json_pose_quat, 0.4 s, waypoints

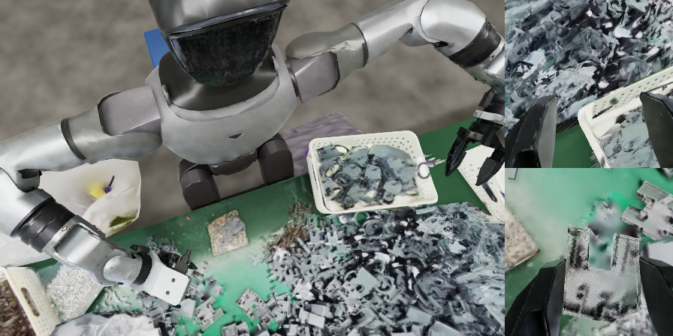R 226 -173 72, 38 44 -81, 77 -64 1, 42. L 217 368 176, 64 -51 -58, -61 -79 2, 49. Camera 211 -34 668, -26 9 -96, 32 95 0
{"right": {"position": [0.226, -0.173, 0.072], "rotation": [0.126, -0.862, -0.404, -0.277], "gripper": 0.042}, "left": {"position": [0.217, 0.368, 0.176], "rotation": [0.155, 0.842, -0.284, 0.431], "gripper": 0.049}}

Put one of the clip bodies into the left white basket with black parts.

{"right": {"position": [0.198, -0.012, 0.093], "rotation": [0.176, -0.783, -0.546, -0.242], "gripper": 0.000}, "left": {"position": [0.218, 0.368, 0.176], "rotation": [0.155, 0.842, -0.285, 0.431]}}
